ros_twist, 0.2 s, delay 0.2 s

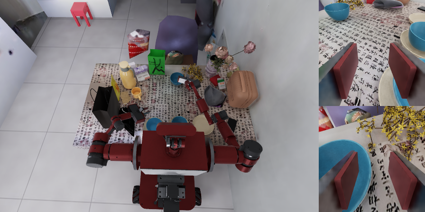R 793 -156 106, 79 -3 -61, -18 -97 -18, 33. L 411 182 164, 48 -76 -44, -84 -53 1, 33. Camera -169 49 1375, 46 3 -89, 3 -100 -2

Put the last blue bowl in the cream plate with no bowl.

right_twist: {linear: {x: 0.010, y: 0.004, z: 0.002}, angular: {x: -0.01, y: -0.04, z: 0.00}}
right_gripper: {position: 0.033}
left_twist: {linear: {x: 0.000, y: 0.000, z: 0.000}, angular: {x: 0.00, y: 0.00, z: 0.00}}
left_gripper: {position: 0.034}
